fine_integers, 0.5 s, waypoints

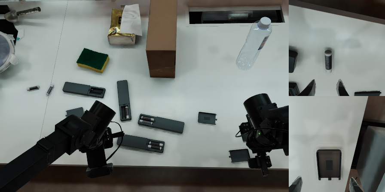R 205 -248 58, -2 0 -100, -99 -11 2, 55. L 227 196 60, 20 5 -98, -20 98 1, 22. Camera -1 4 864, 43 7 -90, 3 -100 -6
20488,-24794,5831,23287,-20908,-171,5469,22741,19618,6009,-2897,29195,511,2242

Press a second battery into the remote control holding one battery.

20532,-24802,5818,23289,-20902,-189,5432,22941,19624,5809,-2601,29083,498,2300
